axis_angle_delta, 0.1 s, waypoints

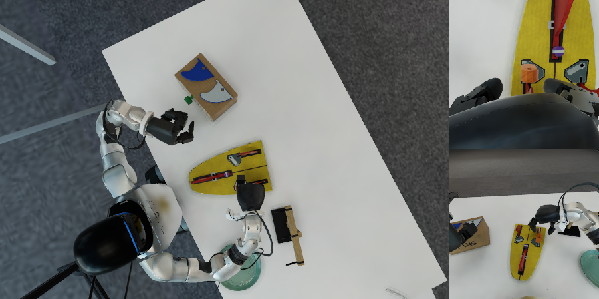R 310 -55 133, -22 6 -97, 20 98 1, 48, tips -26 52 123, -26 115 124, -53 48 55. L 249 225 245, 75 26 -61, 26 -96 -9, 23, tips 24 67 121, 28 106 118, 58 47 55. Camera 298 64 1049, 2 4 -100, 92 -40 0

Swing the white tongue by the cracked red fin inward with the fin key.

right position: 0.3 -2.3 1.8; rotation: -0.88 -0.32 0.36 3.1; gripper: 4.3; thumb: 0.0 0.1 0.0; index: 0.0 -0.1 0.0
left position: 0.0 0.0 0.0; rotation: -0.15 -0.11 0.98 0.2; gripper: 2.0; thumb: 0.0 -0.1 0.0; index: 0.0 0.1 0.0
